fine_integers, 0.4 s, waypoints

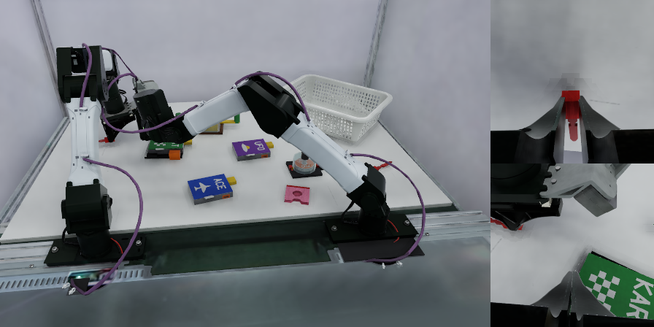R 397 236 95, 92 33 -20, 34 -94 0, 3. L 468 362 26, 4 -11 -99, -96 -27 -1, 16. Camera -575 52 607, 82 -9 -56, -11 -99 0
39677,23612,9491,-22482,-3910,-18260,279,46802,36207,2645,24500,-18585,1444,1563

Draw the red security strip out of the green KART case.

39679,23616,9501,-22477,-3906,-18262,320,46589,36186,1560,24375,-18755,1300,0
